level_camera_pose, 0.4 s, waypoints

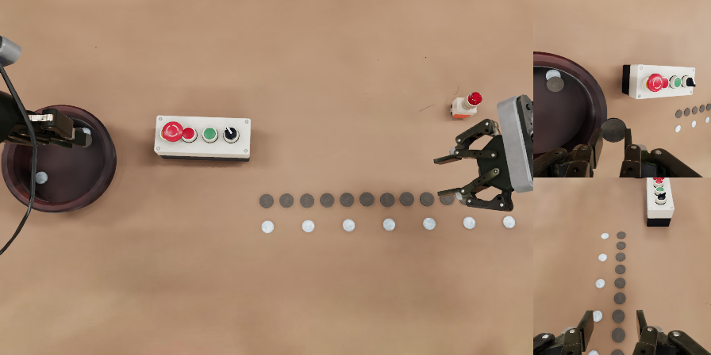R 300 711 135, -61 79 -6, -5 3 100, 50. L -299 710 193, 49 87 -1, 87 -49 3, 27. Camera 892, 2 98 18, 100 -2 0
R575678284439579494495503600050 L425677298549587499587451503027

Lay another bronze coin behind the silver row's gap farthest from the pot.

R535665287409542494494502600050 L453663289586550501550414500000
